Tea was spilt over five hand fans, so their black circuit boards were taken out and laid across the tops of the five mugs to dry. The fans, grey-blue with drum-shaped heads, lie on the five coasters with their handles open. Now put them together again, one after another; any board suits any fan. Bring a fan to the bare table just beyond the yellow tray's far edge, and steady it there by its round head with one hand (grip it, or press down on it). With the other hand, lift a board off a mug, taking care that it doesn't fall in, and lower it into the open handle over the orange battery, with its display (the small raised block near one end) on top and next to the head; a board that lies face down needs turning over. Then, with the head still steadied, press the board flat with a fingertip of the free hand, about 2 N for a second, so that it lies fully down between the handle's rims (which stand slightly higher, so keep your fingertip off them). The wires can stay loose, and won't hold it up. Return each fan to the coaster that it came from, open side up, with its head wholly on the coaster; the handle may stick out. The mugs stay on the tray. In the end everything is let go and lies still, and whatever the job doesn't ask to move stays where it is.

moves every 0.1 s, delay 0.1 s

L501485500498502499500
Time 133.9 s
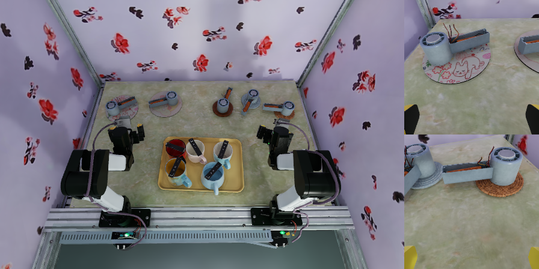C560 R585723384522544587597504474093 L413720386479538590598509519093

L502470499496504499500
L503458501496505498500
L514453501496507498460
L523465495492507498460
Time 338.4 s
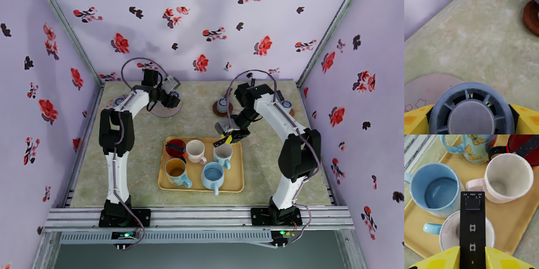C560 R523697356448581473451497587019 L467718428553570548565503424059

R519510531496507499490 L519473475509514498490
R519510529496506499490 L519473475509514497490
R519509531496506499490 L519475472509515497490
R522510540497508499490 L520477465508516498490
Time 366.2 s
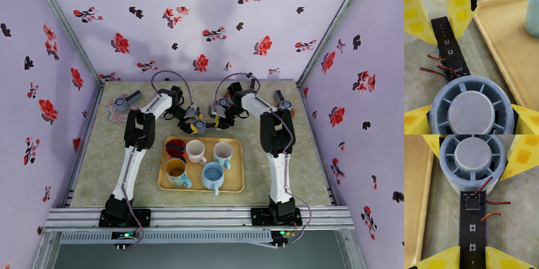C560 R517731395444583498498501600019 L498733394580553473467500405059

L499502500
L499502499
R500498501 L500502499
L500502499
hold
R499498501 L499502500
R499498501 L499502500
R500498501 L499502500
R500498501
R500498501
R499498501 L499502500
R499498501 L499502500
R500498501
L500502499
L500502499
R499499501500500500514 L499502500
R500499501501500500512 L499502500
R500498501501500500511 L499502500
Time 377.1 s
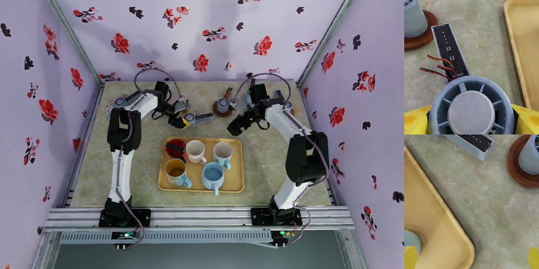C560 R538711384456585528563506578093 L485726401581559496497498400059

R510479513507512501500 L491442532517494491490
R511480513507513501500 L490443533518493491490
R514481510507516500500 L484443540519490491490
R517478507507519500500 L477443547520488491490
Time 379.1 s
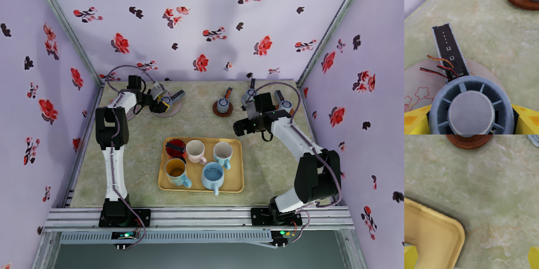C560 R550710379480587545594503535093 L455730429572560535545497411059

R501484514510508501500 L494461529515498495490
R501485513509508501500 L494460529515498495490
R501485513509508501500 L495461528514498496490
R500483514509507501500 L495461528515499496490
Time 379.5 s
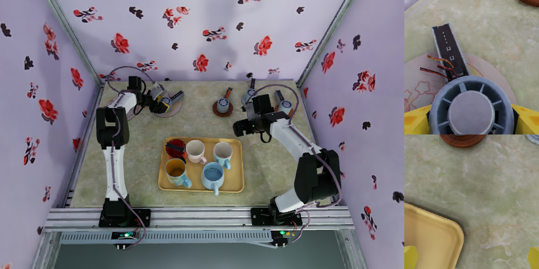C560 R550711379483587546595502531093 L454732430571560535548495412059

R500483513509505501500 L495461527515499496490
R500482513509504501500 L496461525515500496490
R500482513509504501500 L496461524515500497490
R500481513509504500500 L496461524515500497490
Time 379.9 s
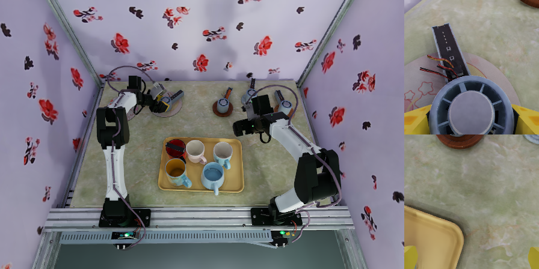C560 R550712379484587547596502529093 L453732431571560536548495413059

R500481513509504500500 L496461524515500497490
R500483511508503501500 L497463521514500497490
R499486509506502501500 L500470516512501497490
R499490507504501501500 L503478510509502497490
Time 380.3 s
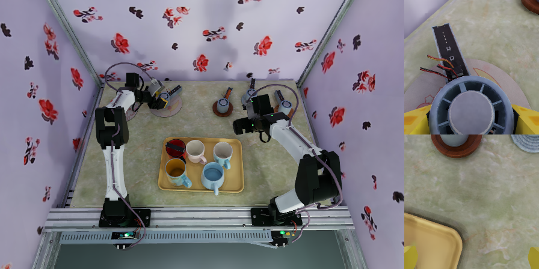C560 R551709381485584552596501527093 L451727435571558540550500413059

R499494505 L505482506507502497490
R499495503 L504486504505502498490
R499496503 L503489502504501499490
R499496502 L502492501
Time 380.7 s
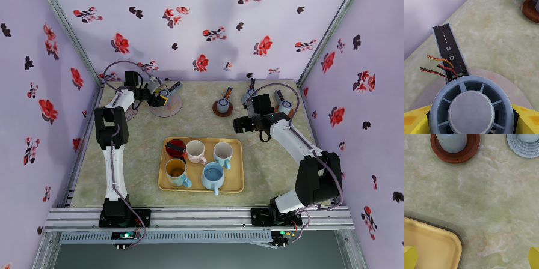C560 R551708382485583553597501526093 L452724437573554543549503413059

R499497502 L502494500
L501495499
L501496499
R500502499 L501496498
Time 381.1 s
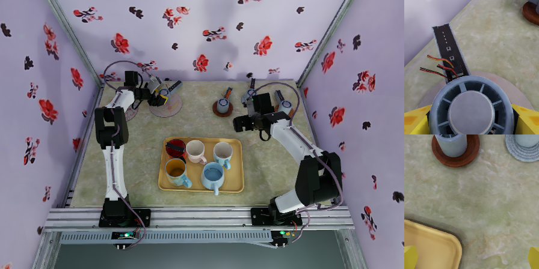C560 R550707383485583554597501526093 L452724438573553543549504413059

R500502499 L501496498
R500502499 L501496498
R500502499 L501496498
R500502499 L500497498
R500502499
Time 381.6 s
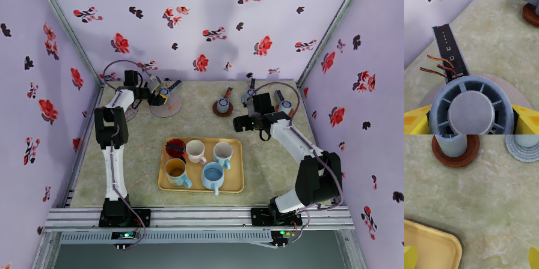C560 R550707383485583554597501526093 L452722438573552544549505413059

R500502499 L500504498
L500507498
L500506499
L500504500
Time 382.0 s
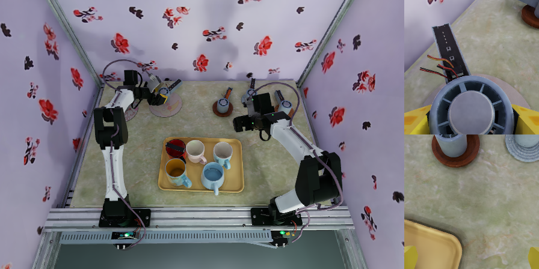C560 R550707383485583554597501526093 L452722437573552544549505413059

L500503500
L499506500
L499509500498500500490
L500511499
L500514499497500500490
L500517499496500500490
L500519499496500500490
L500521499495500500490
L500524498495500500490
L500526498495500500490
L500529498494500500490
L500532497493500500490
L500533497493500500490
L500536497492500500490
L500539496492500500490
L500540496492500500490
L500540496492500500490
L500540496492500500490
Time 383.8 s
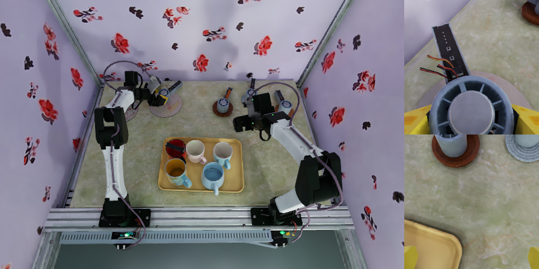C560 R550707383485583554597501526093 L452724437573553543549504413059

L500540496492500500490
L500541495492500500490
L500541495492500500490
L501539495492500500490
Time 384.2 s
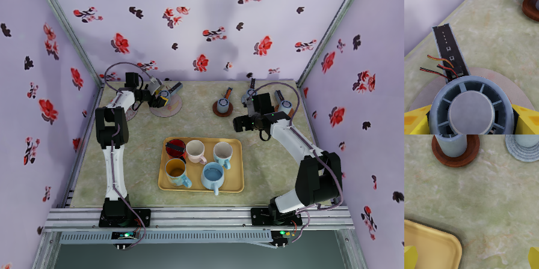C560 R550707383485583554597501526093 L452726437573554542549502413059

L500541495492500500490
L500541495491500500490
L500541495492500500490
L500540494492500500490
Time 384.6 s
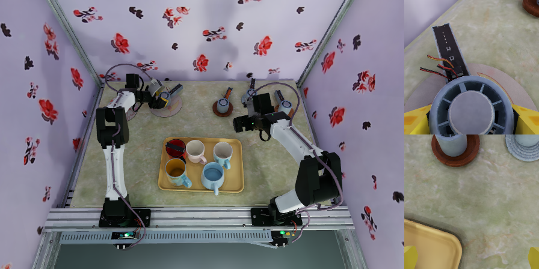C560 R550707383485583554597501526093 L452729436573554541549500413059

L500539494492500500490
L500538494492500500490
L500540494492500500490
L500542494491500500490
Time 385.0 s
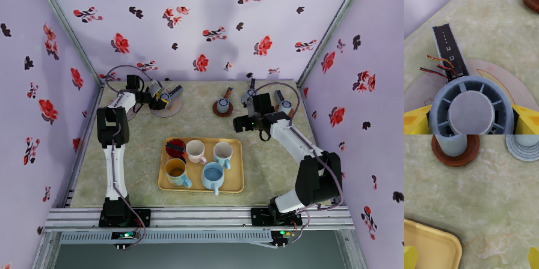C560 R550707383485583554597501526093 L452731436573555540549499413059

L500541494491500500490
L500541493491500500490
L500544493491500500490
L500545492491500500490
L500500500500500500490
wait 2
L500502500
L500502500500500500535
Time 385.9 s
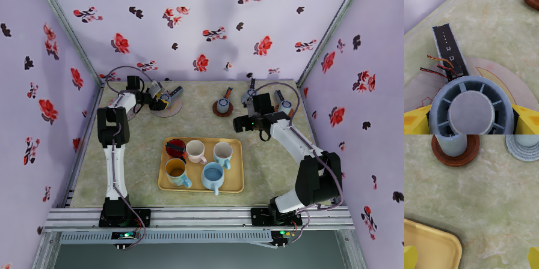C560 R550707383485583554597500526093 L452732436573555540549499413059

L500502500500500500535
L500502500499500500529
L500503499
L500503498
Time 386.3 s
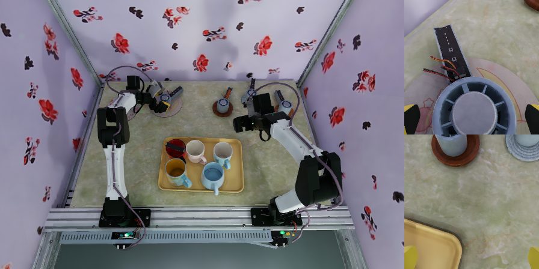C560 R550707383485583554597500526093 L452732436573555540549499413092

L500503498
L500503498
L500503498
L500503498
L497488497498501501500
L495474495497503502500
L492458493498505504500
L488447492499508506500
L489447476496511509460
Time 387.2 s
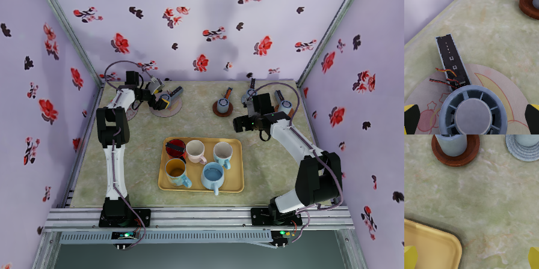C560 R550707383485583554597500526093 L452725436573557537546498411092

L491451463493513511460
L500469442488515514467
L508480429486516516488
L512493428486516517494
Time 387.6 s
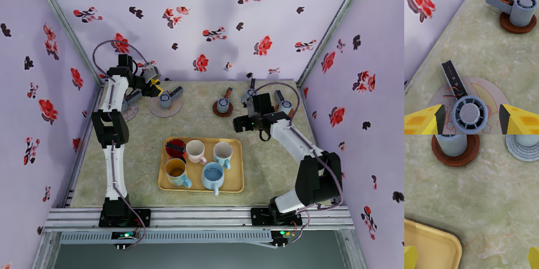C560 R550707383485583554597500526093 L451704430572562531536504407044

L516493432490516516500
L518496440493515515500
L515502444494514514500
L512506447495513515500
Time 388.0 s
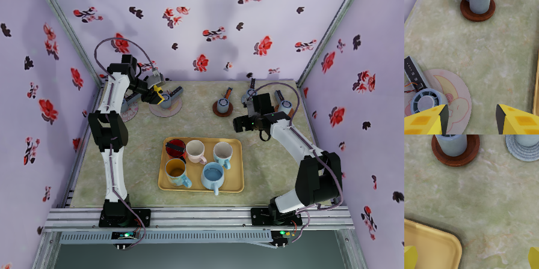C560 R550707383485583554597500526093 L456699412567572516523500403041

L510508450495513514500
L511506450496513514500
L511504450497513514500
L510504450497513514500
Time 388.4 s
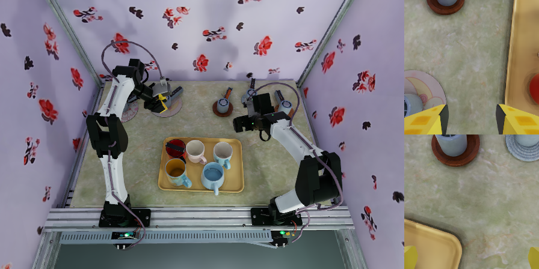C560 R550707383485583554597500526093 L461699398560579507512500401041

L510503450498513515500
L510503450498513515500
L509505451498513515500
L508504451498513515500
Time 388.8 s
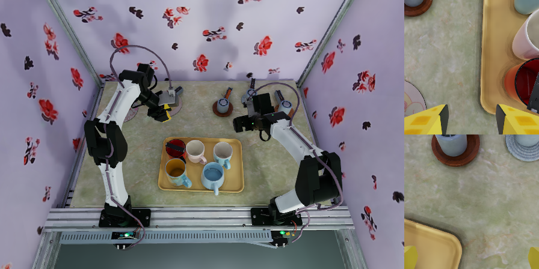C560 R550707383485583554597500526093 L467697385552585501500501400041

L506504450498512516500
L505504451498512516500
L504506451498512516500
L502509455498512516500
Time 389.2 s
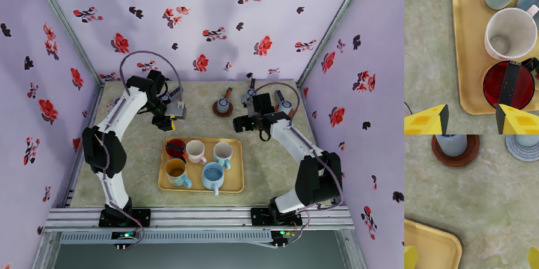C560 R550707383485583554597500526093 L472696371543590497487503401041

L500511460498510516500
L497511469498508514500
L493515478498507513500
L490519484498506513500
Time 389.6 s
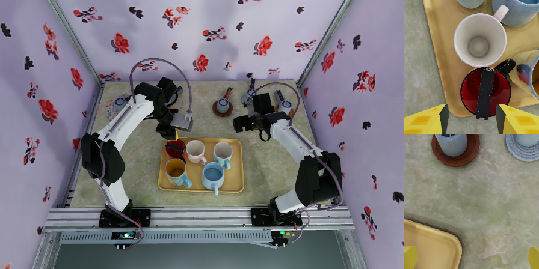C560 R550707383485583554597500526093 L476696362535594495476503403041

L490521487498506512500
L491519489499506511500
L493517492500507510500
L493516494501507509500
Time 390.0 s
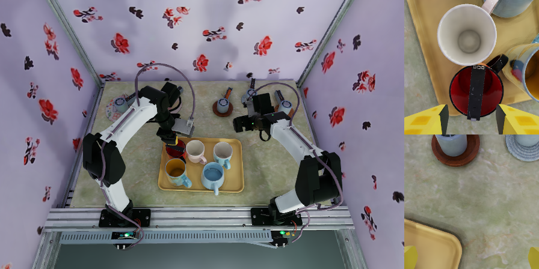C560 R550707383485583554597500526093 L475700358528596492473500404041

L494516495501507508500
L495517495501507508500
L495514497502506507500
L495511498502505506500
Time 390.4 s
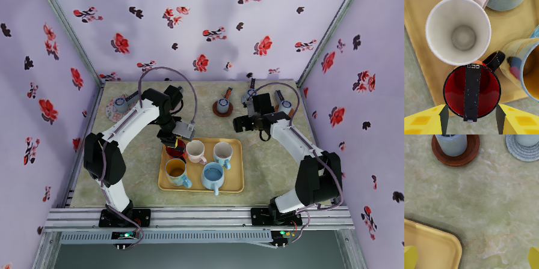C560 R550707383485583554597500526093 L475703357523597491470499405041

L495509499501504505500
L495507499501504505500
L495507499501504505500
L495507499501504505500
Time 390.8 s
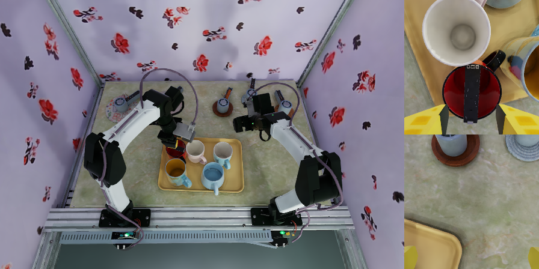C560 R550707383485583554597500526093 L475704357522597492469499405041

L496506498500503504500
L497505499500502503500
L498503499
L499503499
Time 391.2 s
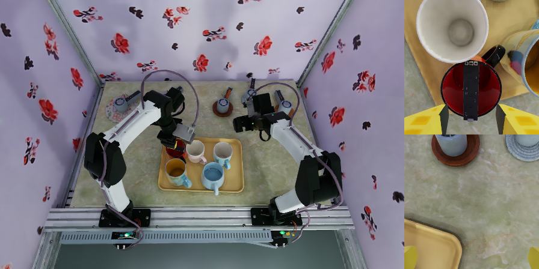C560 R550707383485583554597500526093 L474705357519598493466499406041

hold
hold
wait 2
L501510500500500499494
L502519501501500499494
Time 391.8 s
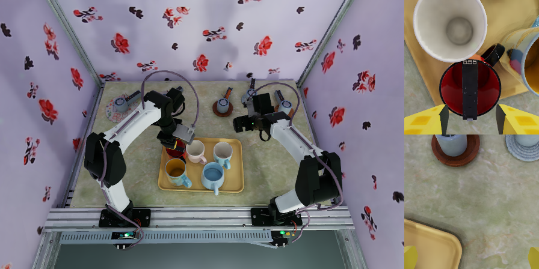C560 R550707383485583554597500526093 L473705357518598492466499406040

L502517502
L504513505503500498500
L505510507504500498500
L504512505503501498500
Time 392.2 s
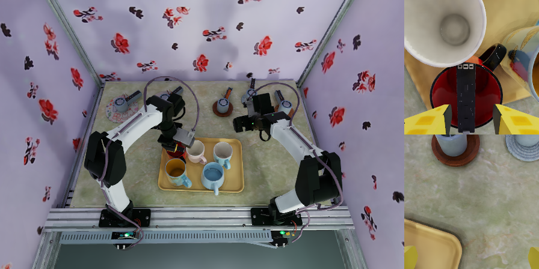C560 R550707383485583554597500526093 L473712356517598491465498406036

L504511505503501498500
L504509505503500498500
L503508505503500499500
L503507505
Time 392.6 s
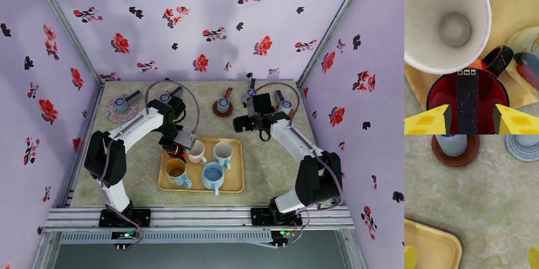C560 R550707383485583554597500526093 L474716356518598492465499406036

L503507504
L502507504
L502505503
L502503503
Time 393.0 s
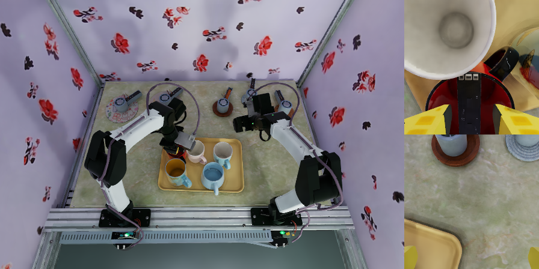C560 R550707383485583554597500526093 L474718357518598494464501407036

L501502503
L501502502
L500502502
L500502501
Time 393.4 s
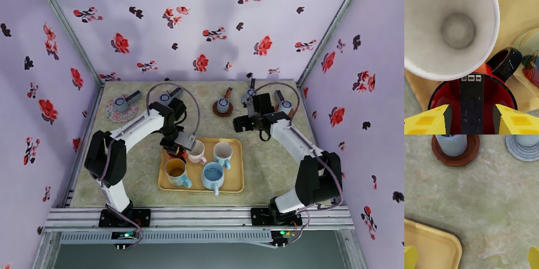C560 R550707383485583554597500526093 L474718357519598495464502407036

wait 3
L499504501
L498507501498500501500
L498509501497500501500
L497510501497500501500
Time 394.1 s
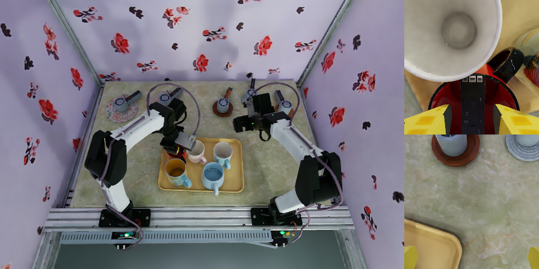C560 R550707383485583554597500526093 L474719357518598494464501407036

L497506501
L498503501
hold
hold
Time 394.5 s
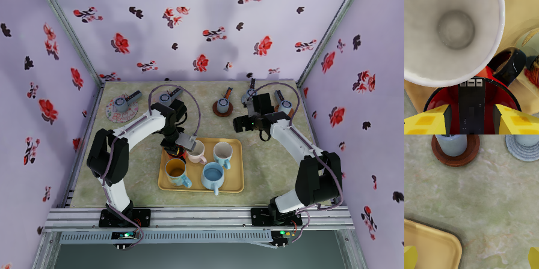C560 R550707383485583554597500526093 L474720357517598493464499407036

hold
hold
hold
hold
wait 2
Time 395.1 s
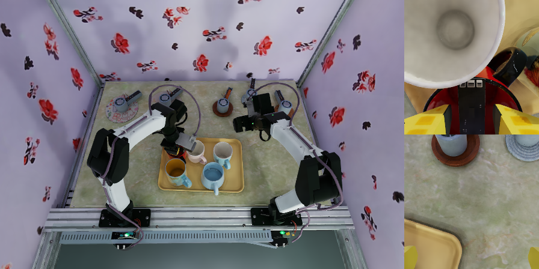C560 R550707383485583554597500526093 L474721357517598492463499407036

hold
hold
hold
hold
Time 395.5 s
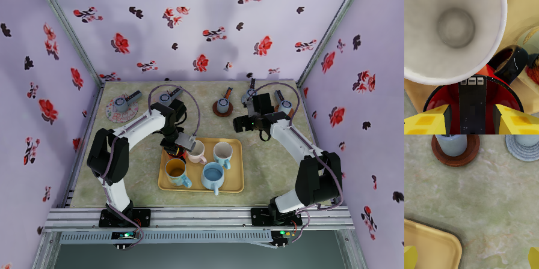C560 R550707383485583554597500526093 L474721357517598492464499407036

L501499499499500500464
L501499499499500500464
L501499499499500500481
L501499499499500500481
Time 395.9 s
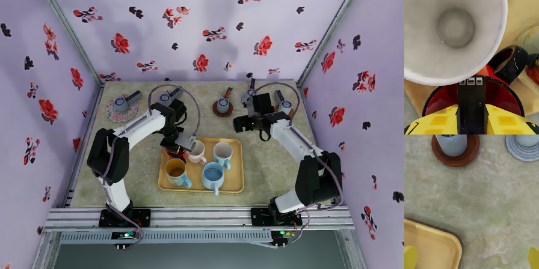C560 R550707383485583554597500526093 L474721357517598492464499407019

L501499499499500500481
R496489501502497502460 L497487501
R492478501505494505460 L493475502
R488473502508491508473 L489464503
R484469503510489511493 L486457501
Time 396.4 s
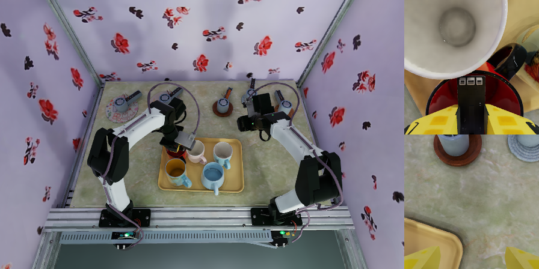C560 R550707382483583554596501528052 L473718358518598492464499407019

R484465504513488513500 L488456502501496498490
R484465505514488514500 L491455504502492496490
R484467505514488514500 L500463511503486492490
R482469504513488514500 L508468517505482489490
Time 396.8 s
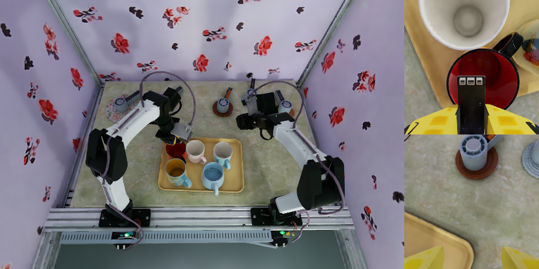C560 R546701383470576557592509537047 L471709362520598494468500405019

R482469504513488515500 L514475521505478486490
R482467503514488516500 L519477526507477484490
R482466503514487516500 L523477534509476482490
R481465503514487517500 L525476537510476481490
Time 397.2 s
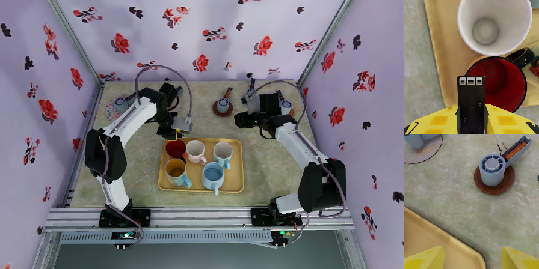C560 R541697384456568559587517546047 L473706366530595497486501401019

R481465503514487517500 L526476539509476480490
R481466502513488517500 L526476539508476479490
R481468501512488518500 L525474539507477478490
R481468501512489519500 L524473539506477477490
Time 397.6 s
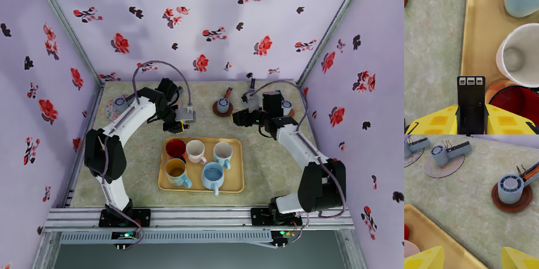C560 R536693385441556559579524556047 L480703375543590509508506400019

R482469501510489519500 L524472538505478476490
R482469502509489520500 L524471537504479476490
R482468503509489520500 L523470536503480475490
R482471502507489520500 L522470535502481474490
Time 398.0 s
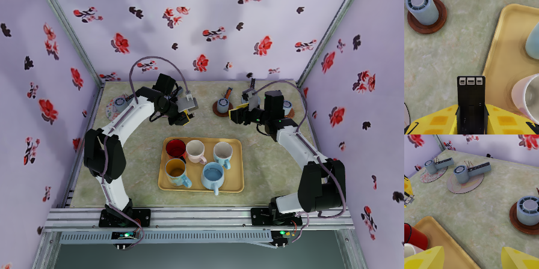C560 R531687386428541557569531565047 L485697383556580520529504404019

R482473502505490520500 L521469535502483473490
R483473501504490520500 L520467534501484473490
R483471501504490520500 L519464532501485472490
R482471500503490520500 L519461531500486471490
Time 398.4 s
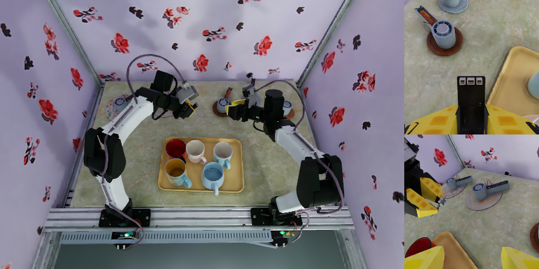C560 R526681387419526552558539571047 L490691391568567528544493410019

R482471500502490520500 L517458529500488471490
R481471498502489520500 L516456527500490470490
R480471498501489519500 L515454525499491470490
R479470496501489519500 L514453522499493470490
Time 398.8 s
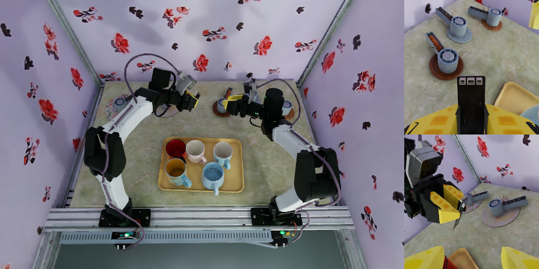C560 R523675389413510547546548575047 L494684397579552534551477417019

R478469495500489519500 L512451519498495470490
R479468496499490519500 L510449516498497469490
R480467496499491519500 L508448512497499470490
R480465497499491519500 L507447509497500470490
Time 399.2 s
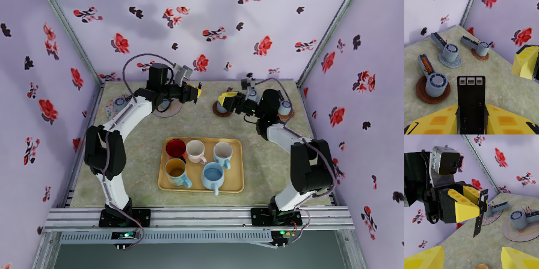C560 R517671389409497541532557576047 L498674402588533535547458423019

R480461498498492519500 L505446504497503471490
R480458499498493519500 L503446500496505471490
R484461499498494518500 L501450497497507474490
R488467500499496516500 L499455495498507478490
